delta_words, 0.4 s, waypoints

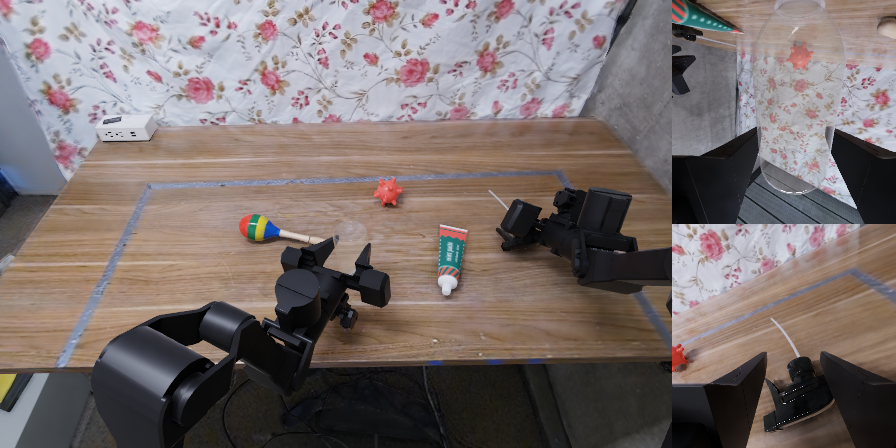R 388 569 547, -4 45 89, 93 34 -13, 49. L 19 515 436, 44 1 90, -89 14 43, 54. Camera 637, -1 73 69, 100 2 0

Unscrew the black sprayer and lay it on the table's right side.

R left 2 up 4 away 2 tipnear 17 cw 7 tipleft 3 close 4 L near 1 tipaway 3 tipleft 5 close 11
